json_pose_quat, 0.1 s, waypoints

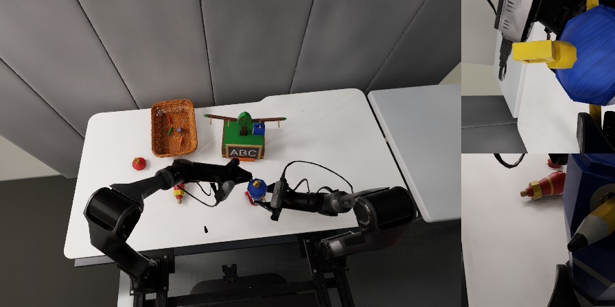R 191 -91 136, 35 83 -44, 92 -38 1, 43. L 236 -53 206, -2 -92 -40, -23 39 -89, 11. Camera -80 21 982, 47 -3 -88, -9 -100 -1
{"right": {"position": [0.191, -0.091, 0.136], "rotation": [0.290, -0.704, -0.474, -0.442], "gripper": 0.043}, "left": {"position": [0.236, -0.053, 0.206], "rotation": [0.071, 0.092, -0.830, 0.545], "gripper": 0.011}}

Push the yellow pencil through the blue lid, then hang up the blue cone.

{"right": {"position": [0.191, -0.091, 0.137], "rotation": [0.293, -0.702, -0.474, -0.444], "gripper": 0.030}, "left": {"position": [0.236, -0.051, 0.208], "rotation": [0.072, 0.092, -0.829, 0.547], "gripper": 0.024}}
